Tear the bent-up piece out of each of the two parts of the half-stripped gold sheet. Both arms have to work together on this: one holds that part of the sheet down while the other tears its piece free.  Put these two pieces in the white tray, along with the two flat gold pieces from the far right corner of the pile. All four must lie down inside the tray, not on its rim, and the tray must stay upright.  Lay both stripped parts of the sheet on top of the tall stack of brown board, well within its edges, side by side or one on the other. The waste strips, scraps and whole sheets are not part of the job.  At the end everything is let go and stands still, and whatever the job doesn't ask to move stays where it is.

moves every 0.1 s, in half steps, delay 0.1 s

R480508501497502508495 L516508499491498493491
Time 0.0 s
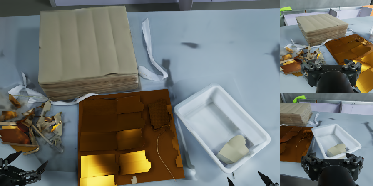C560 R584714296489558581599498515102e563671153 L414713311533555577592497462102e397664164

R460516501495502518495 L534518500485496487491
R440518504494504527490e508496499 L550520502481494483478e466510529
R432524505492504531492e514492499 L560524502476492480483e405462539
R450520500493500519495 L544516501483498487489
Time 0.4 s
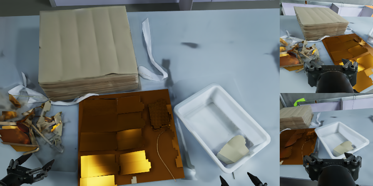C560 R572718296481559578598516512091e563672153 L423718311537562570593479470080e388662170

R454520501493502521492 L542524493481500487482
R440522504492506529493e508500503 L550526498477494482485
R454516503495504520495e524486496 L536524497483496489489
R452522498493500519492 L536522497483496487482
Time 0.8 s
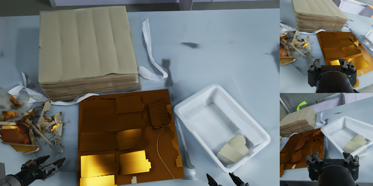C560 R561722297473559576594532508084e565672154 L432722311542566562590464477062e373657180

R440528500492504527493 L548528497476492480484e448492562
R454518503495504520495e522492502 L532522500485496489490e454486552
R454520499493502521492e524494502 L534524500483496487482
R440528498490502527493 L548528498477494482484
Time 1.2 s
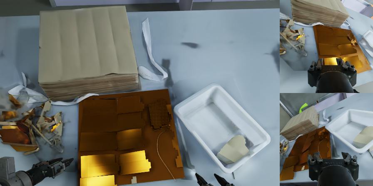C560 R552724297467557575589545505076e567672154 L440725310547569555587453485045e367656189

R454522501493502521495 L534520504485496487489e468496554
R454518503495504520492e513502507 L534522502483496487484e456480563
R442522502492506527493e517502509 L544534499475494484486
R452522498491502521495 L532524504483494487491
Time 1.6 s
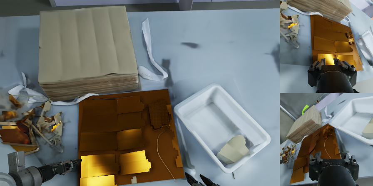C560 R540728297459555573579561499066e568673155 L450730310554570547580441497023e361657200

R452520502493502521492 L531526508485494487487e472490562
R442524504494504527493e511510513 L545536507479492482489e468488583
R454520501493502521495e531498512 L527532506483496489492
R454524497493500519493 L527536510481496487494
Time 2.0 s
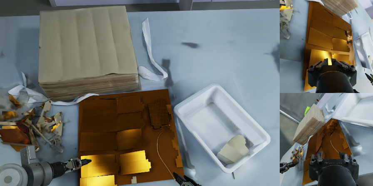C560 R530732298452551571569572495059e569675157 L457735311559570541574433508011e358659213

R442522502494504527493 L541542515477494482500e501526564
R452520502494504523495e517506513 L527536514483494487500e492506559
R460518503493504519492e537500517 L513528511489496493496
R460520499493500517493 L517522509489496493500
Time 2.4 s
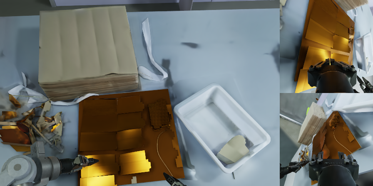C560 R521735298447546571557582490051e571677160 L464740313565568534566427519000e358662222

R460518499495500516495 L515522509489496493500e500506530
R470512502497502512500e523504516 L511518507494498494500e493494535
R482508501499502508500e543494517 L502512506
R484510497498500506500 L502506502
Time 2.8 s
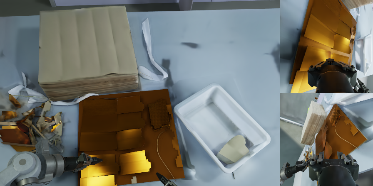C560 R515737299444543571549586487046e575677162 L467743315567567532563426524000e358663227

R482508499496500506500 Le489482517
R482506501496500506500e527500516 Le487478521
R486504503498500506500e538496519 L496500500
R488508499498500504500
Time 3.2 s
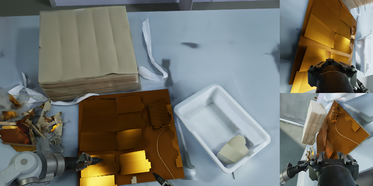C560 R511738299442541570545588485046e580677165 L467743315567567532563426524000e357661229

R488506499498500506500
R488504501498500506500e515500511 Le489480519
R492504501e521498513 Le489478521
R496504498
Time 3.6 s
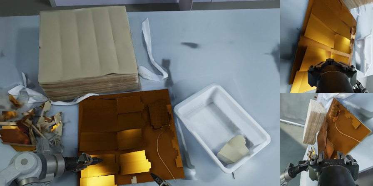C560 R509738298441540570542589485046e582677166 L466743315567567532563426524000e356660230

hold
hold
hold
hold
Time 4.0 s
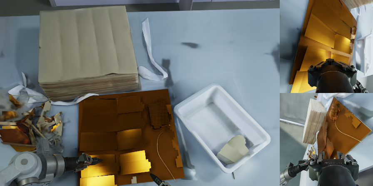C560 R509739298441540570542589485046e583677167 L466743315567567532563426524000e356659231

hold
hold
hold
R489508513 L500514500
R480514524 L502528498
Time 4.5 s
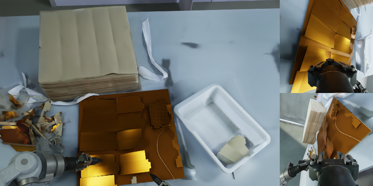C560 R508740300441540570542589484046e582680169 L467745315567567532563426523000e356660231

R472518534 L500536498
R467522539 L498534498
R470520532 L498526500e503504510
R476514526e496524528 L498520498e499498514
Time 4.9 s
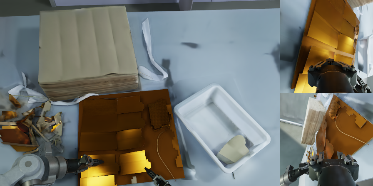C560 R503743306441540570542589485046e579685173 L467750315568566532562425524000e358662231

R481512519e504516524 L496512500
R485508515 L494510498
R492506507500502500460 L494510498
R496500504500502502460 L494510498
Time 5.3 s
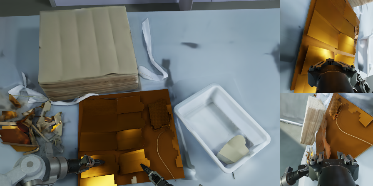C560 R501745309441540570542589484025e579688177 L468750315568566532562425523000e357662232

R498500500500500502465 L492510499
R498500498500500500485 L492510499
R502506498498500498492 L494508498
R502506498498500498492 L494508498
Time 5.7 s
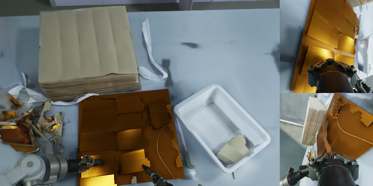C560 R500744310441539571541590485008e578688177 L468750315568566532562425523000e357662232

R502506498498500498492 L494508498
R506502496 L494508496
R510496495 L494508496
R518486493 L494508498e495490512
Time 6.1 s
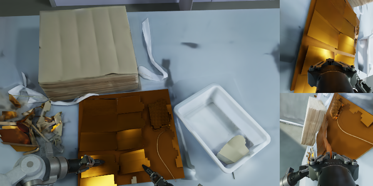C560 R501744309441540570541590484008e579687177 L468750315568566532562425523000e357662233

R521478490e530478494 L494508496e493488515
R525458490500500500494e537472489 L494508496
R529442492 L494508496
R538434499500502500500 L494498496
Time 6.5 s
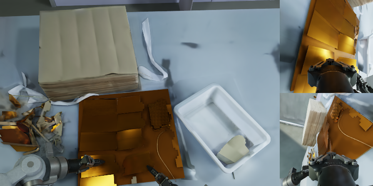C560 R506738307442541570542589483003e584683175 L468750315568566533562425523000e356660234

R541428507500504504500 L494486496
R539436509502504504500 L496480496
R541438511500506504498e536470497 L490470501500500500514
R543438513498508506498e540466499 L482460503500500498507
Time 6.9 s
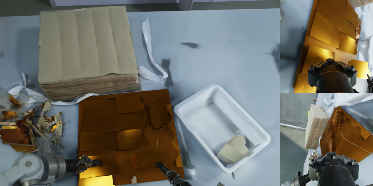C560 R516725309444541572538590479003e590677172 L464748314566568532563427525005e354654235

R545436515500506504498 L476456504502500498505
R541444511500506504498 L462464501502502498505e475426514
R535448511500506504498 L446472502502502498507e475414516
R527456508e528474502 L442482502500500498506
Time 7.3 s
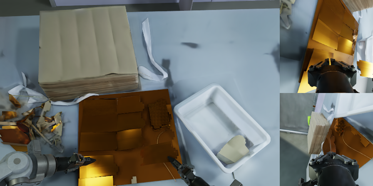C560 R524716312446541574534591475003e595672172 L454742315567567532563426525011e350641237

R514470505e529478508 L444486498502500496511
R502486502 L446486500506502494510
R496490500 L450490502506502496506
R496490500 L468492502504500496500
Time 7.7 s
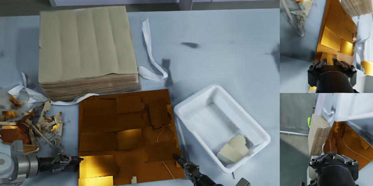C560 R526714312447541574535590475003e598670172 L444740314569565533561424522021e348629239

R494490500 L478496498511500489507
R496490502e515490507 L481500493517502483507
R496492502e517490507 L479508489511500485505
R496498498 L486504497511498485506
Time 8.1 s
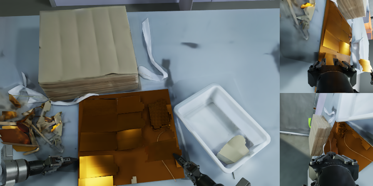C560 R525713312446540574535591476003e599669173 L439740313575554538553416514028e348627240

L492502497513500485505
L492504495511500487500
L492502499509500489500
L494500498509500489500
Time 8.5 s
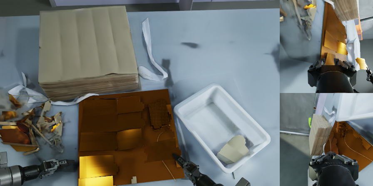C560 R525713312446540574534591476003e599669173 L437741312579544542546411507032e348632237

L494500498509500487500
L492500499509500487500
L496498500506500494500
L500496504
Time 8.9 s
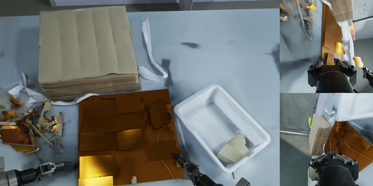C560 R525713312446540574534591476003e599669173 L435742311581538544541409503032e349636235

L506492504
L506492504
L506492504
L506492504
L504492502
L504494502
L504496502
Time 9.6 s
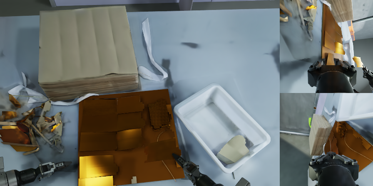C560 R525713312446540574534591476003e600669174 L435742311582538544541409502032e349637235

hold
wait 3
R521500518498498500498 L506512506
R545500537496494500498 L511524511
R564500553498492496498 L515526515
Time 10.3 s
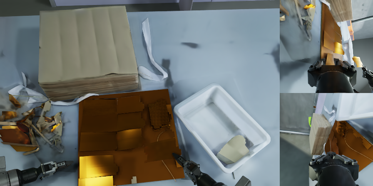C560 R529713316443540571534591476002e604667179 L438744313582537544540408502032e350641233

R566502555500492494498e561476566 L519522515
R566502553500492494498e565464569 L523518512
R542506531500496496498 L512514505
R540504531498496498498 L508512503
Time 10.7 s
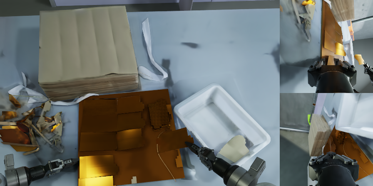C560 R539712324441542569537590477002e613663189 L442746315582536544540408502032e351647232

R547504539496492498498e544464559 L508514503
R566500555500492496498e553454572 L512514505
R543506533500496496498 L506512504
R540506531498496496498 L504510502
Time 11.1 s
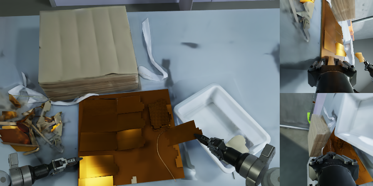C560 R548713331437543564538590477002e620658200 L445747317582537544540408502032e352651232

R547502539496492498498e524476552 L504512502
R568498555498494496498e527474564 L506512502
R545504533 L502510500
R541502533500496498498 L498506496500498502468
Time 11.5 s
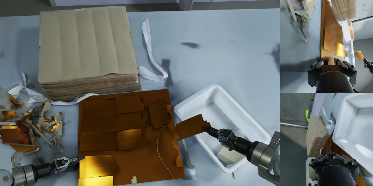C560 R556713338435545562540589478002e624654209 L446748318582537544540408502032e353652231

R547502539498492500498e520466561 L498506496500498502468
R564498557500494498498e537420590 L500504496498500500479
R551504534498496494498 L496506498498500500493
R549506533498496494498 L496508496498500502493
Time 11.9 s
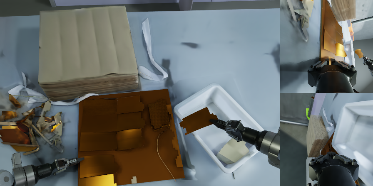C560 R565713345432546557541589479002e628645222 L446748318582536544540408502008e353652231

R551508540498494496498 L496508496500500502493
R568508551496492494498e508400614 L496506496
R572526553493494490498e499410622 L496496498500500498493e497490508
R576544557493494486498e487422629 L496484498502500496493
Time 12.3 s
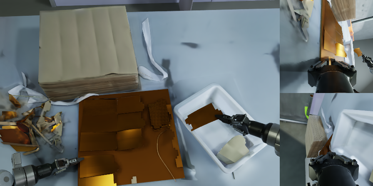C560 R570716351429547553542588478002e628635237 L446747317582536545539408502008e353651232

R578552552493496482498e479436622 L498478500504500496493
R567562545493498480498e477464598 L502462502505500490494
R545568533493500482498 L506448502507500485494
R515554515493500490498 L502458504505500490495
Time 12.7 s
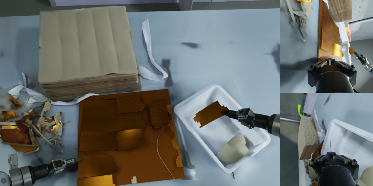C560 R579727358433555550550583475002e626630252 L445742317584530546534406500004e352648232

R503546508496500494498 L499448514505496488500
R498548506498500494498 L496430526507492481500
R496546502 L498434524507494483500
R500534500496500494514e488498527 L498438528505494486499
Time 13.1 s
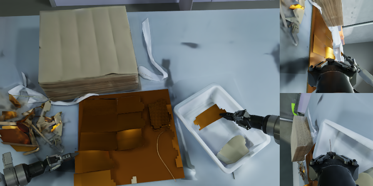C560 R579736359435558549553581474002e623632257 L443732320584521550526403498002e350645233

R506530500493500490505e490490525 L495432538505490486499
R504530496493498488500 L495428542505490486499
R506522500493500490500 L495434544505492490499e496486498
R508524495491500489500 L496436550505492492499e496486500
